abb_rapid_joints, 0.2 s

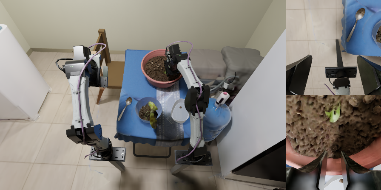R joints 14 131 127 -58 -1 -1, 509 -118 135, 45 13 -88, 27 -96 0, 26. L joints 11 86 111 -87 6 11, 279 291 317, 48 -2 -88, -3 -100 1, 87. Camera -176 32 988, 52 3 -86, 4 -100 0
T_ROB_R: MoveAbsJ [14.4,130.9,126.8,-57.7,-0.6,-1.2], vmax, fine, tool0;
T_ROB_R: g_MoveTo 25.9;
T_ROB_L: MoveAbsJ [10.6,86.1,111.1,-87.0,6.1,10.6], vmax, fine, tool0;
T_ROB_L: g_MoveTo 87.0;

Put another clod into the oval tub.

T_ROB_R: MoveAbsJ [14.8,131.4,126.8,-57.7,0.4,-0.3], vmax, fine, tool0;
T_ROB_R: g_MoveTo 26.9;
